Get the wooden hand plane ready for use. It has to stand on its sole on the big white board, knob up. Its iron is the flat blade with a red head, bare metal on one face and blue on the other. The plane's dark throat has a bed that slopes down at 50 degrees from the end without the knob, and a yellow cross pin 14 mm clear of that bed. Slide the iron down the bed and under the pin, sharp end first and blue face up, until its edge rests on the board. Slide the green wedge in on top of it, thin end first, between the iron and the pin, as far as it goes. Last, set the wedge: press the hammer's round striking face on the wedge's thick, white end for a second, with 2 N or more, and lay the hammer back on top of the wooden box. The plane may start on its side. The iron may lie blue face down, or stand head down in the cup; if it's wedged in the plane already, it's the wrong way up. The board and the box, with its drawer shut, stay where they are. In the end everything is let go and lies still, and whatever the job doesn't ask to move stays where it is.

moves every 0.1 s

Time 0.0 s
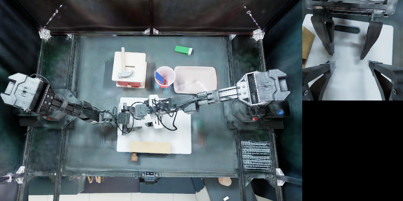C577 R491732282446584491514499401061 L488733277589545500502496600061

R506492501500500501500 L495494498501503501493
R511484501500500502500 L490487497502505502493
R525468503500500506500 L484472491504511503495
R534456504500501509500 L481463487505515504500
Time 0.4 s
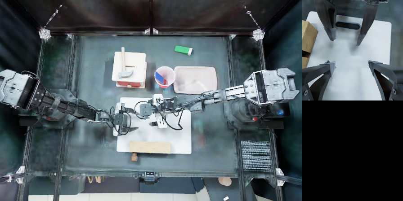C577 R497727282445583491514499401061 L484729274587549493512493599055

R538459504500501509500 L484464485506515503500
R537466504500500508500 L489470487506513503500
R536472503500500507500 L492474486506512503500
R523480503500500506500 L497480490504508501500
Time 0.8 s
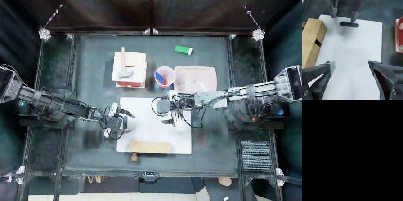C577 R510717283438578491514500401061 L478721269582555484528487595055

R523482503500500505500 L501479487504508500500
R528481503500500505500 L502477484505510500500
R534478504500500506500 L502474480506512501500
R531481503500500505500 L502473476507515502500
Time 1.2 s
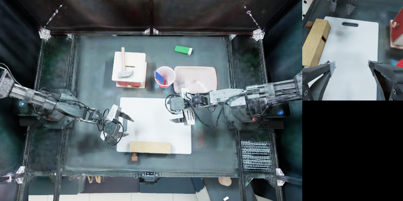C577 R520710284434574491513500401061 L477716264577559478540481590055

R527484503500500504500 L502474473508517503500
R515490502 L503476471509518504500
R506495501 L504478470509518504500
L505482470507517506500
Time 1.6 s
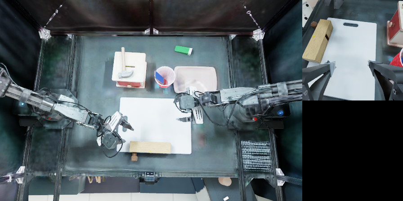C577 R525706284432573491513500401061 L476711255567568470561474575055

L506485471508517506500
L506491473509516508500
L507494473510516508500
L506498475511516508500
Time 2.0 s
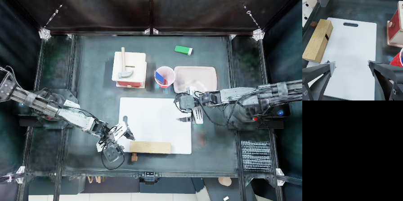C577 R525707284432573491514501401061 L476710246552578467577473557055

L507498476511516508500
L507501477511516508500
L507503478511515509500
L507505480511514509500
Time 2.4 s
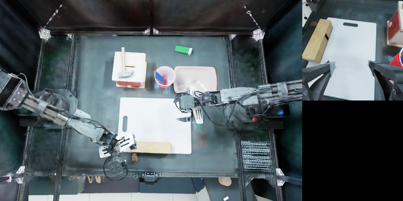C577 R525707284432573491514501401061 L477714239535589470590476537055

L507506481511514509500
L507507483512514509500
L506508484512513509500
L506509486512513509500
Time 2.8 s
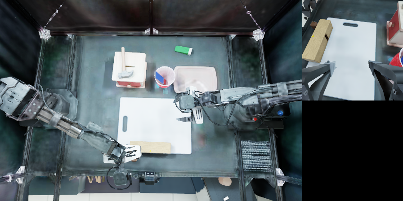C577 R525706284432573491514501401061 L477719234519596480597485517055

L507508488512512509500
L506503491508508506500
L505502493506506504500
L505501494505505503500
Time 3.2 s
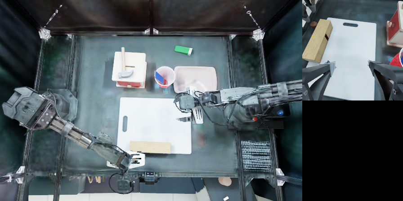C577 R525706284432573491514501401061 L477724232507599491600493505055

L505501495505505503500
L505500495504505503500
L505497495503503502500
L505498495503503502500
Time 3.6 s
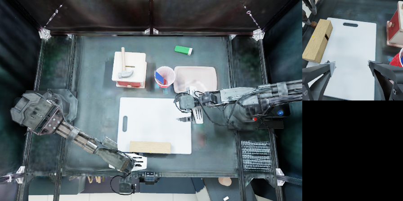C577 R525706284432573491514501401061 L477727231501600497600499500055

L505498495503503501500
L504498495502503501500
L504495496
L504493497
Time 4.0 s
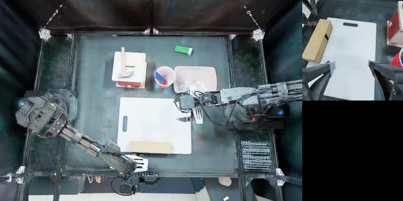C577 R525707284432573491514501401061 L477729231498600500600502497055

L505491496
L504491496
L505491497
L504493498
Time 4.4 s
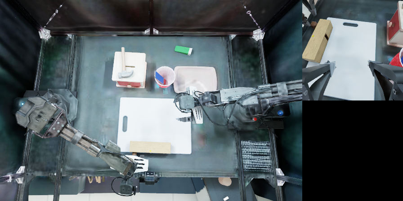C577 R525707284432573491514501401061 L478728230499600500600501497055

L503494498
L501495498
L501496499
L500498500
L501497500
L500497500
L500498500
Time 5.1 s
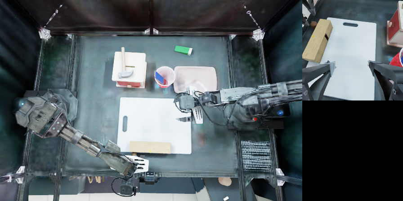C577 R525707284432573491514501401061 L478728230499600500600501497055

hold
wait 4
L500502500
L500504501
L500506501
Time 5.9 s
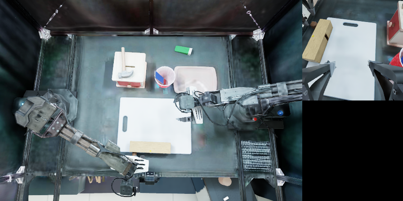C577 R525707284432573491514501401061 L479727230500600499600500497055

L500509502
L498509502
L498511503
L498513504
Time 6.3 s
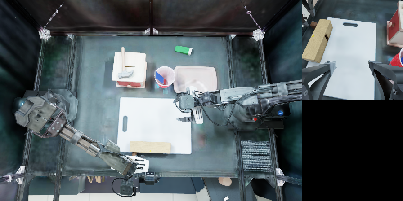C577 R525707284432573491514501401061 L479728230501600498600499497055

L498513503
L497515503502499502500
L497517504502499503500
L497517503502500503500
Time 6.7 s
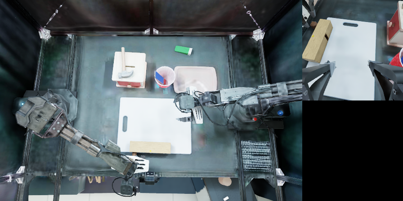C577 R525707284432573491514501401061 L479729229502600498600498497055

L497518504502499502500
L497519504
L497518504502499502500
L497518505502499503500
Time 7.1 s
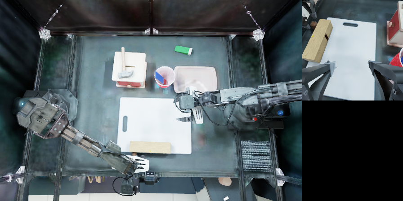C577 R525707284432573491514501401061 L479732229502600498600498497055

L497519504502500503500
L497517504502500502500
L497516504502499502500
L496515505502499503500
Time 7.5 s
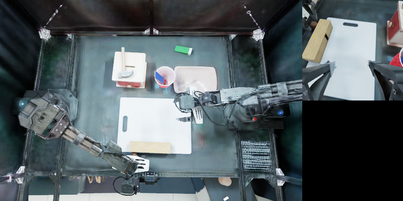C577 R525707284432573491514501401061 L479734229502600498600498497055

L496514504502500503500
L496513504502500503500
L496512504
L496511504
L496511504
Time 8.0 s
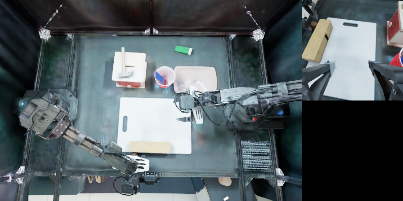C577 R525707284432573491514501401061 L479735230501600499600499497055

L497511504
L497508503
L498505502
L500502501
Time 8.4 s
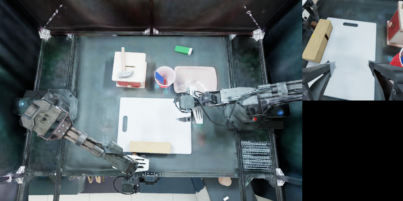C577 R525707284432573491514501401061 L478737230499600500600501497055

L500502502
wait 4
L501499500
L501499501499499499500
L501499501499499499495
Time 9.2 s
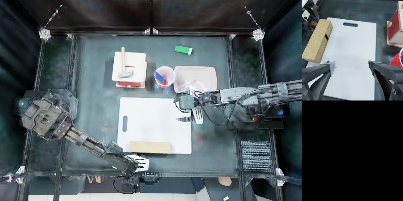C577 R525707284432573491514501401061 L478738230499600500600501497054

L501498501499499499495
L501497500499499499495
L501496500500500499495
L502497500499499499495
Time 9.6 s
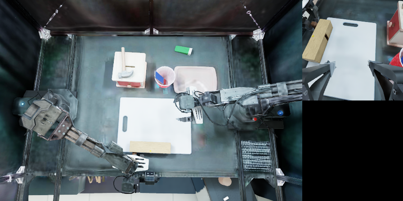C577 R525707284432573491514501401061 L478738230500600500600500497046

L501497500500499500495
L501497500500500500495
L501497500500500499495
L502497498499500499495
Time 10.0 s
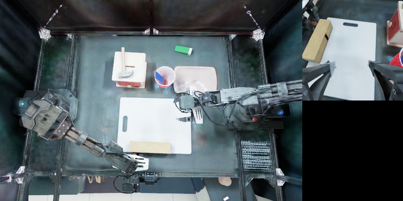C577 R525707284432573491514501401061 L478738231499600500600501497039

L502497499499500499495
L501498499500501500495
L501499500500500500495
L500499499500500500495
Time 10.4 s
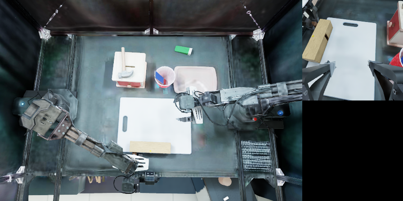C577 R525707284432573491514501401061 L478738231500600500600500498033

L501499499500500500495
L501499499500501499495
L501500500500500500495
L500500500500500500495
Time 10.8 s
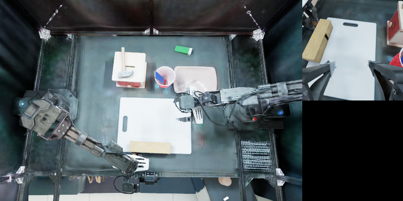C577 R525707284432573491514501401061 L479737230500600500600500497027

L500500500500500500495
L500500499500500500495
L500500500500500500495
L500494502500500500508
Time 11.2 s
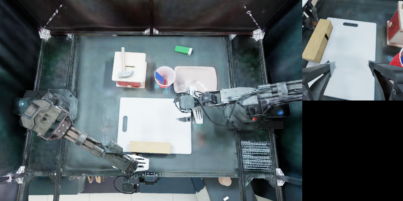C577 R525707284432573491514501401061 L479737230500600500600500497027

L500489505
L501478513
L502469519
L502470528
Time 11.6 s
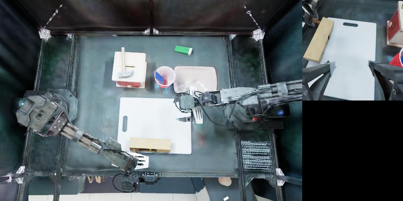C577 R525707284432573491514501401061 L479730234500600499600500497028

L501473534
L500481537
L499489536
L498495530
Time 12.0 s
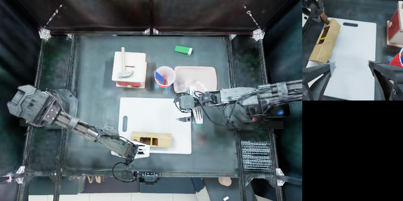C577 R525707284432573491514501401061 L480722245501600499600499498026

L497501525
L497504520501501501508
L497506517
L500500500500500500500
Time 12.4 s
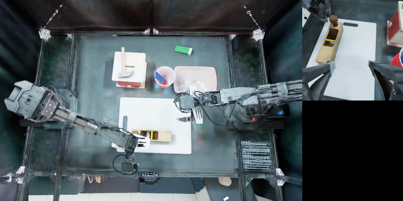C577 R525707284432573491514501401061 L480722251502600499600498498024

L500500500500500500508
hold
L498502499
L498502499500500501508
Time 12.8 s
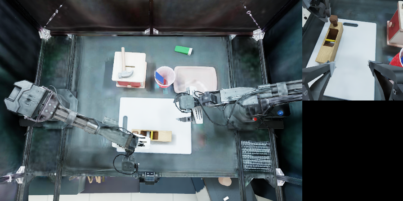C577 R525707284432573491514501401061 L481721251502600499600498498022

L498502499
L498503500
L498503499500500501508
L499503499
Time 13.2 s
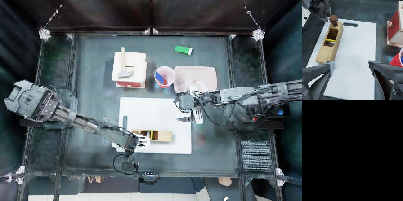C577 R525707284432573491514501401061 L481721251502600499600498498020

L498502500
L498502500500501500508
hold
L499502500
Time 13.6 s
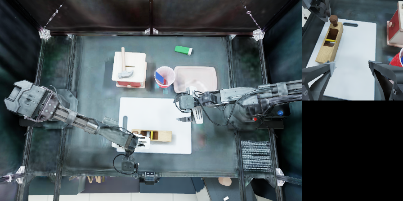C577 R525707284432573491514501401061 L480722251502600499600498498019

L499501500501500500508
hold
hold
L500500500500500500508
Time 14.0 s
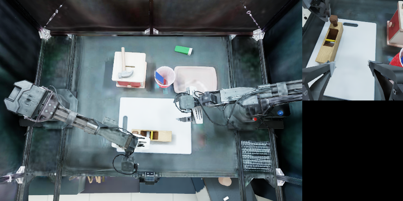C577 R525707284432573491514501401061 L480722251502600499600498497017

hold
hold
L500499500500500500508
hold
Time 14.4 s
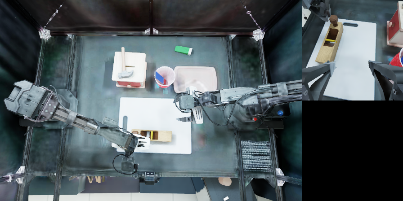C577 R525707284432573491514501401061 L480722251502600499600498497015

hold
L500500500500500500508
hold
hold
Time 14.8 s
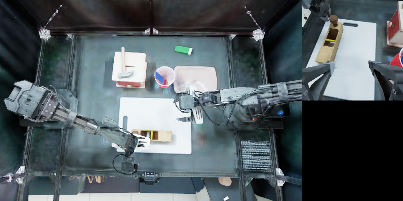C577 R525707284432573491514501401061 L480722251502600499600498497013

L500500500500500500508
hold
hold
L501500500500500500508
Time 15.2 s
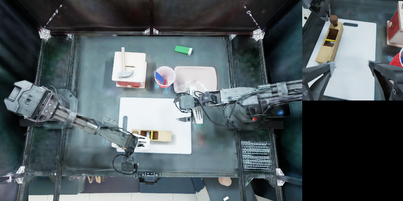C577 R525707284432573491514501401061 L480722251502600499600498497011

hold
hold
L501500500500500500508
hold
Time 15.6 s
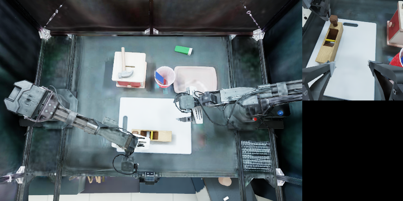C577 R525707284432573491514501401061 L480722251502600499600498497009

hold
L501500500500500500508
hold
hold
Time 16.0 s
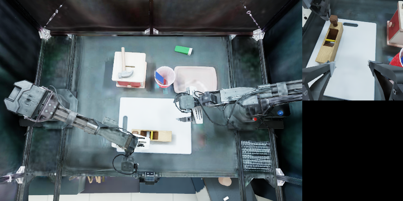C577 R525707284432573491514501401061 L480722251501600499600499497007

L501500499499500500508
hold
hold
L500500500500500500508
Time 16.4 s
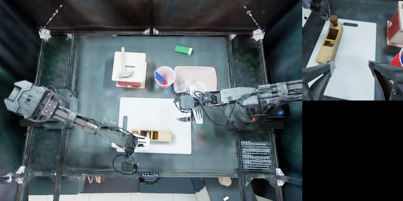C577 R525707284432573491514501401061 L480722251501600499600499497005

hold
hold
L501500501500500500508
hold
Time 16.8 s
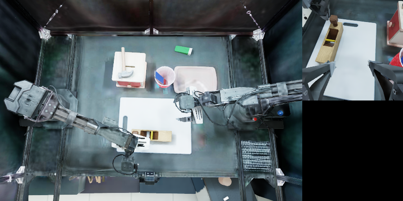C577 R525707284432573491514501401061 L480722251501600499600499497003

hold
L499501500500500500508
hold
hold
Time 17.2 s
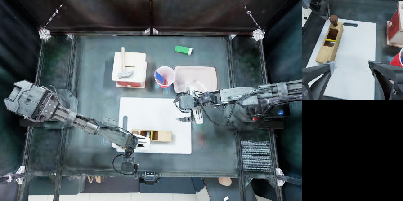C577 R525707284432573491514501401061 L480721251502600499600498497001

L500501501500500500508
hold
hold
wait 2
R500493501500501503500 L499493501501500500540
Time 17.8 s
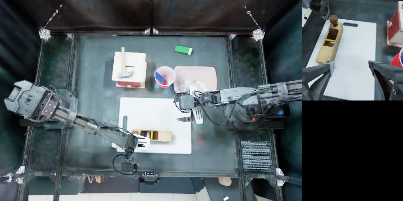C577 R525706284432572491513501401061 L480721251502600499600498497006

R500485500500500505500 L499486501501500500540
R500470500500500509500 L501469506500499498533
R500458500500500512500 L504454511499498494514
R499449500499500514500 L508449527500498491500
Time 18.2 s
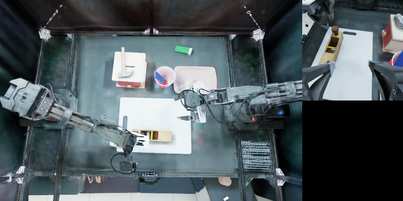C577 R524696285424565492513502401061 L480713254503600500600497497046

R499447499499500515500 L511452540500498490500
R499459499499500511500 L511463545500498491500
R499473499500500508500 L511472544500498492500
R499481499500500505500 L508480540500499493500
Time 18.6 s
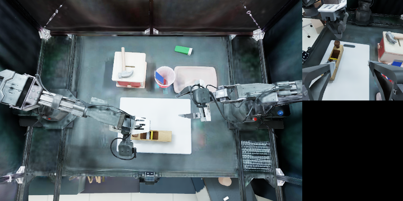C577 R524684285417555492512504401061 L484702268513599500599487498046

R499488499500500503500 L507484540500499494500
R498492498 L507487541500499495500
R499496498 L507488541500498495500
R499497498 L507490541500498495500
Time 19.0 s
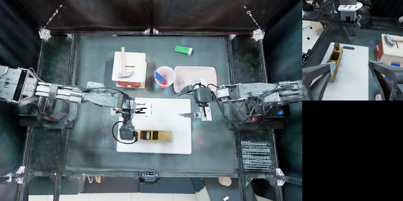C577 R524682285416553492512504401061 L487698282519598500598481499046

R499497498 L507492540500498496500
R499497498 L507492540500498496500
R499498498 L508493540500498495500
R500500498 L510493541500499494500
